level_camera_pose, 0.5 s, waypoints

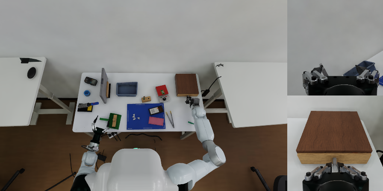R 436 1344 582, -1 67 74, 100 0 2, 16. L -287 1162 325, 24 -5 97, 87 45 -19, 83. Camera 1375, 1 91 40, 100 -2 0
R609836395499567574600500502016 L428791331524495597587545481083

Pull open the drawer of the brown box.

R609836389499567574600500501000
